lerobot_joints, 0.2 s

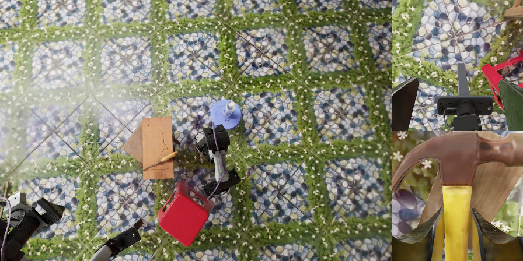R joints -15 137 18 51 -16 -26, 215 -338 201, 43 16 -89, 26 -97 -5, 27. L joints 11 86 110 -88 6 9, 273 350 686, 46 -1 -89, 1 -100 2, 87. Camera 165 -240 1483, 15 -8 -99, -49 -87 0
{"right_j1.pos": -15.5, "right_j2.pos": 136.9, "right_j3.pos": 18.5, "right_j4.pos": 51.4, "right_j5.pos": -15.7, "right_j6.pos": -26.5, "right_grip.pos": 31, "left_j1.pos": 10.6, "left_j2.pos": 85.5, "left_j3.pos": 110.2, "left_j4.pos": -87.9, "left_j5.pos": 5.9, "left_j6.pos": 8.9, "left_grip.pos": 100}

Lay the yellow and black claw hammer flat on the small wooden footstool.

{"right_j1.pos": -15.4, "right_j2.pos": 140.5, "right_j3.pos": 19.7, "right_j4.pos": 59.4, "right_j5.pos": -14.4, "right_j6.pos": -24.1, "right_grip.pos": 0, "left_j1.pos": 10.6, "left_j2.pos": 85.5, "left_j3.pos": 110.2, "left_j4.pos": -87.9, "left_j5.pos": 5.9, "left_j6.pos": 8.9, "left_grip.pos": 100}
